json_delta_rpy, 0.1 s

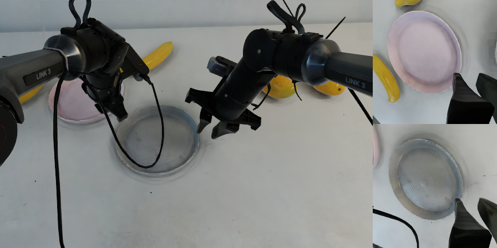R 383 20 69, 7 40 -92, -17 -90 -40, 25. L 457 242 72, 32 26 -91, -70 -58 -41, 25. Camera 1 42 564, 62 3 -78, 1 -100 -4

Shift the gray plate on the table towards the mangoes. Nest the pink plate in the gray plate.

{"right": {"position": {"x": 0.5, "y": 2.2, "z": -6.4}, "grip": 0.24}, "left": {"position": {"x": 2.0, "y": 1.2, "z": -6.2}, "rotation": {"roll": 0.1, "pitch": 0.1, "yaw": 0.0}, "grip": 0.24}}
